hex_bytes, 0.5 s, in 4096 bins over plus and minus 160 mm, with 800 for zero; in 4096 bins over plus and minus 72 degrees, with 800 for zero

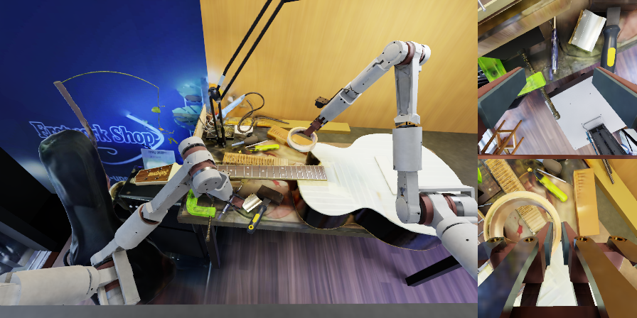R 238 500 573, -29 92 26, 66 0 75, 10. L -42 599 362, 13 96 23, 88 -1 -48, 78. Base. Head 0 48. Camera 696, 0 75 67, 100 0 0

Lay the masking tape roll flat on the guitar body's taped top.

1C69865B68637E5736FFF800800800800800800000800800800800800
